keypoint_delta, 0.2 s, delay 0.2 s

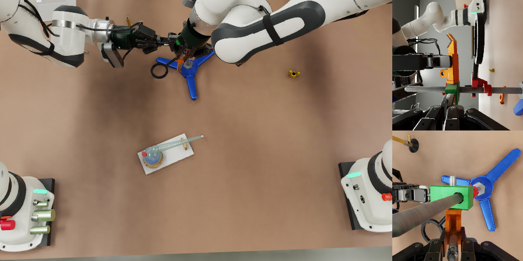R -59 891 569, -36 93 2, 93 36 -10, 22. L -110 900 632, 99 -5 -14, 5 100 -1, 6. Camera 1067, -2 94 34, 100 2 0

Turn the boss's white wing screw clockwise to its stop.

R498503504521508495480492500 L498499500500495499501507499
